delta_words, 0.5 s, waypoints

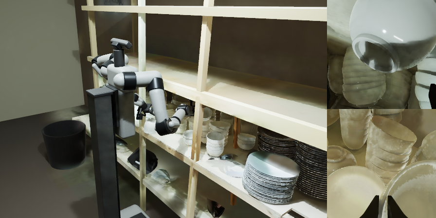R 230 687 1837, 45 34 83, 89 -22 -40, 7. L -100 768 1977, 45 81 39, -83 22 51, 88. Camera 906, 0 34 94, 100 0 0

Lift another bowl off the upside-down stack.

R right 6 down 10 near 2 tipnear 8 cw 2 tipright 6 close 7 L left 6 down 8 away 6 tipaway 8 cw 2 tipleft 5 open 2
